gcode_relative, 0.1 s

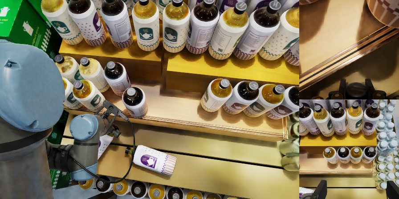R 380 -365 703, 48 1 -88, 0 -100 -2, 88. L 418 195 84, 23 -2 -97, -47 -88 -10, 31. Camera 271 -47 953, 31 11 -95, 15 -99 -6

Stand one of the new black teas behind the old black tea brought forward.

T1 G91 G1 X0.0 Y0.0 Z0.0 A0.0 B0.0 C0.0 S87.6
T2 G91 G1 X-0.7 Y-0.1 Z5.5 A0.0 B0.3 C0.1 S0.0
